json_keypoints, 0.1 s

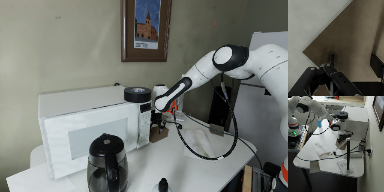R 655 -219 10, 4 -2 -100, -93 -37 -2, 64. Camera 191 545 551, 58 -76 -30, -79 -61 4
{"arm": {"points": [650.3, -216.5, 130.3, 693.4, -203.6, 11.4, 615.9, -234.7, 9.3]}}

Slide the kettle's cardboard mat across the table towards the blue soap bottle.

{"arm": {"points": [624.9, -210.3, 105.0, 664.4, -196.2, -14.8, 586.9, -225.3, -15.2]}}
